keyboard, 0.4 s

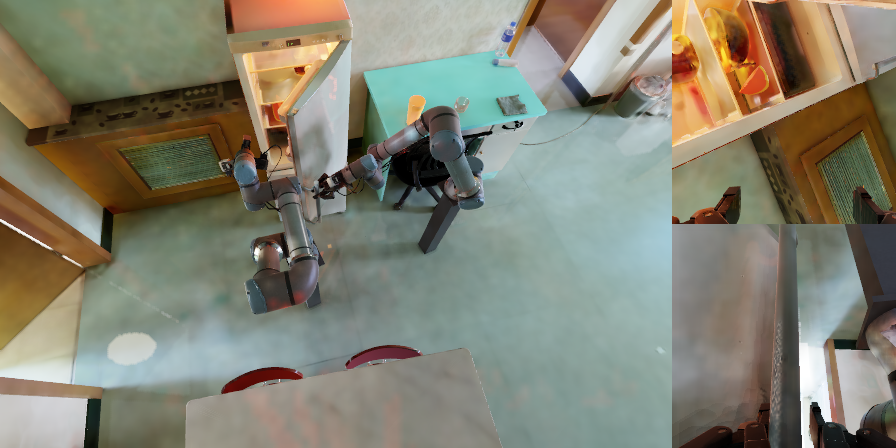R -101 1405 907, -84 51 -21, 25 0 -97, 33. L -391 1182 983, -24 55 80, -26 76 -60, 88. Camera 1579, 0 88 47, 100 0 0

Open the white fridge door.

R> d22 s7 q3 L> d5 f3 w7 i1 q1 l1
